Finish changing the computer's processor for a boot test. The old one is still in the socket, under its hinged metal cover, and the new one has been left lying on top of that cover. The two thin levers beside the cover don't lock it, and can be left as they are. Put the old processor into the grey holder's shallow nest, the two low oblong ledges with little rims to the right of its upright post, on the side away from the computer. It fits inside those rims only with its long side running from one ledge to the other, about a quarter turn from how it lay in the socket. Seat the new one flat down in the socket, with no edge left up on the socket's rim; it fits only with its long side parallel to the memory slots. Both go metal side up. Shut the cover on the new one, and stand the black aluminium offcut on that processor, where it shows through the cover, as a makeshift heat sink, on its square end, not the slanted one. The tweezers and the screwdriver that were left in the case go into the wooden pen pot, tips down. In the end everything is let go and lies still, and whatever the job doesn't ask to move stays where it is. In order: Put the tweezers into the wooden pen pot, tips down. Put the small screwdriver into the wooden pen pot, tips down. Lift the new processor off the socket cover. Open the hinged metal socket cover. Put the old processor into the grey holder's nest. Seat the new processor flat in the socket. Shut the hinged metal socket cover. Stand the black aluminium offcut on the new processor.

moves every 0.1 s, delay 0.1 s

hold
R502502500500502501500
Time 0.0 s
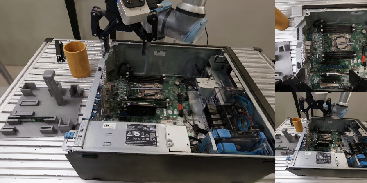C546 R494563343501600507600499494087

R504504500501504501500
R506507499501506502500
R507509499502508503500
R509512499502510504500
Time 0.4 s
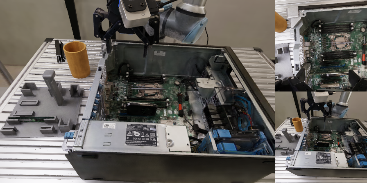C546 R496564343500600508599501488087

R511513500502512505500
R512515500501513506500
R514516500501515507500
R515517500501516507500
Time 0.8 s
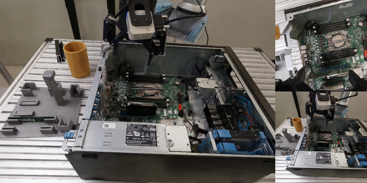C546 R499568343496599510597506476087

R516518500501517508500
R516519501500518508500
R517520502499519509500
R518520503498519510500
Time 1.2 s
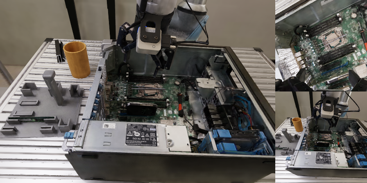C546 R505575343488598513587517454087

R519520503498520510500
R519519503497520511500
R518519504496520511500
R518519505495520511500
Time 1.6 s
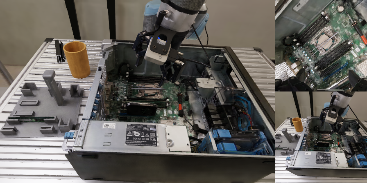C546 R512582345479597514570525433087

R518518506494520511500
R518517506493520510500
R517517507492519511500
R516516507491519510500
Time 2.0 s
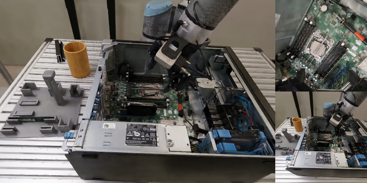C546 R518588346470595513551527418087

R515515508491518510500
R515513507490517509500
R513512508490515509500
R513511507490514508500
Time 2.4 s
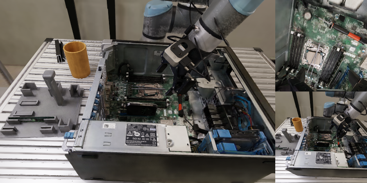C546 R524594350461591509525520405087

R511510507490513507500
R511509507491513506500
R509508507491511505500
R508506506492510505500
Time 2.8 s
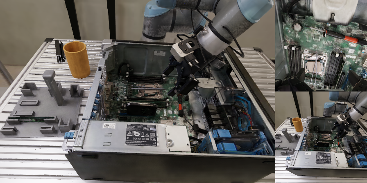C546 R528597352454589506507510401087

R506505505493508504500
R505504504495506503500
R503503503496504502500
R502502501497503501500
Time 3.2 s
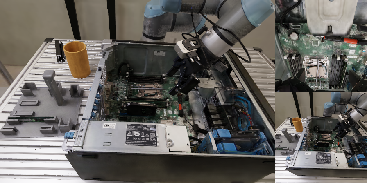C546 R530599354451587503497502400087

hold
hold
hold
hold
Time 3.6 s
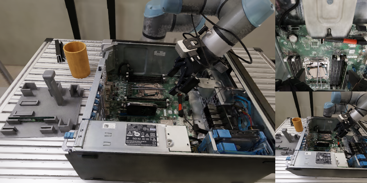C546 R530599354450587502495500400087

hold
R499503502500500500460
R497505503500500500460
R496507505500499500460
R495508506500499500460
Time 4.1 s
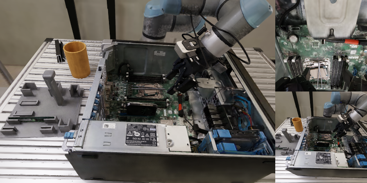C546 R530601355450587502495500400062

R495509508501498500468
R494508508500499500475
R494508507500498501488
R494508507
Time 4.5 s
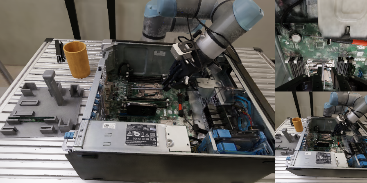C546 R528604358450587502497500400022

R494509505
R494509503
R494508500
R495507500
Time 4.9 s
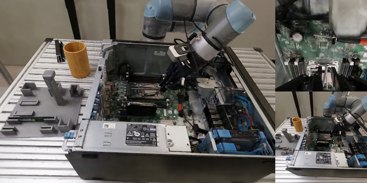C546 R526607359450586501498500400021

R497505500
R498503500
R499501500500500500478
R499500500500500500478
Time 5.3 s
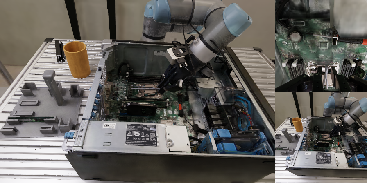C546 R525609359450586501498500400021

R500500500500500500479
R500499500500500500495
R500500500500500500495
R500500499500500500495
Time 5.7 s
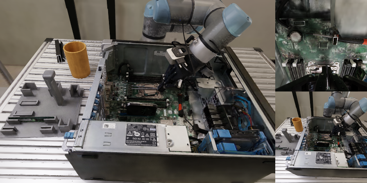C546 R525609359450586501498500400005

R500500499
hold
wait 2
R499488500
R498476500
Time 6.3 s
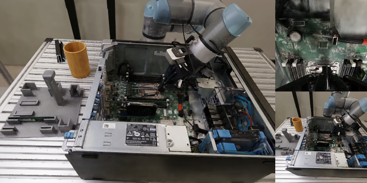C546 R525609359450586501498500400004

R496457499
R495449500
R493440501500500498495
R491438502500500496495
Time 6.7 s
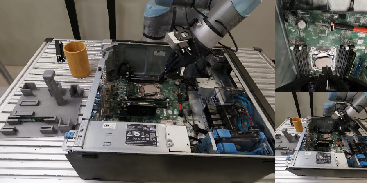C546 R524594359450587501498500400004

R484438505500499491495
R478441508500499486495
R471446513500498481495
R469450514500498479495
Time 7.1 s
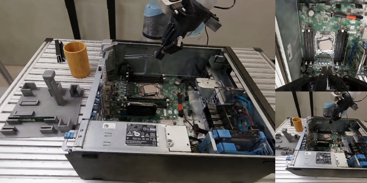C546 R517572361461592501499501400004

R467453515500498478495
R468453514501498478495
R468452514501498477495
R468452514501498477495
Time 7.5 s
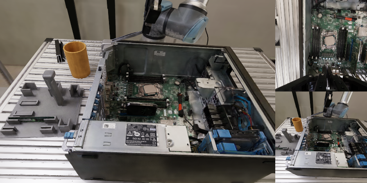C546 R506555366488599502502502400004

R468454514500498478496
R470457513500498480496
R476465511500499484496
R480471509501499486496
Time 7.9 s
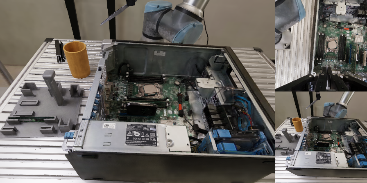C546 R496540371512599503505502400004

R490485505500499492496
R495493502500499497496
hold
hold
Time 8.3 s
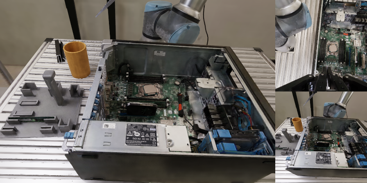C546 R491533373523597503506502400004

hold
hold
R494504500501500498496
R477510503503500493496
R453520508505499486496
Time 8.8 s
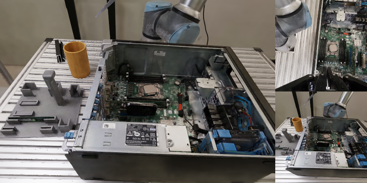C546 R491533373523597504506502400004

R433528516505498480496
R423537525503498476496
R423541533500498474496
R431542537498499474496
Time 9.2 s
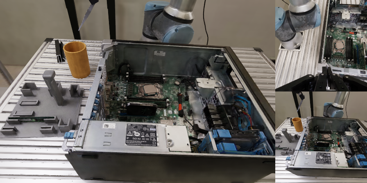C546 R467544379547588510509506401004

R446536535496500478496
R466524525497500486496
R484511512498500494496
R496502503
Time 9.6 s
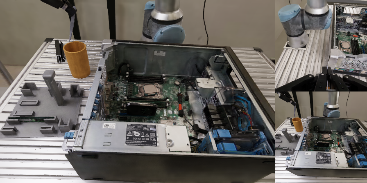C546 R450555389567574507511500401004

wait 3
R499505500
R498511500
R498516500
R499516500
